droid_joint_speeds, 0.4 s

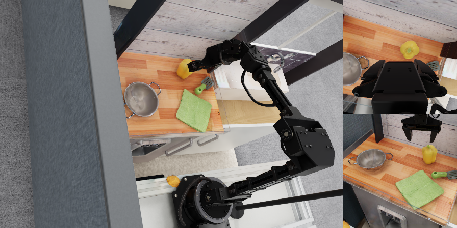R joints -5 3 15 5 53 -23, 351 -20 118, 27 5 -96, 26 -96 3, 56. Camera -2 500 700, 29 -54 -79, -19 -84 51

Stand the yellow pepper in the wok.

[-0.12, 0.21, -0.15, 0.19, -0.10, -0.34, 0.00]
